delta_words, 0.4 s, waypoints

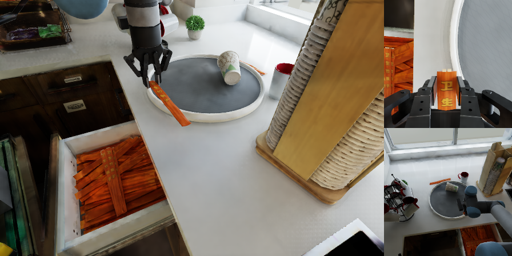R -112 291 508, 0 100 0, 86 0 51, 25. Camera 405, 2 69 72, 100 -2 0

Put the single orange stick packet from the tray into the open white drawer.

R left 145 down 36 near 102 cw 3 close 24
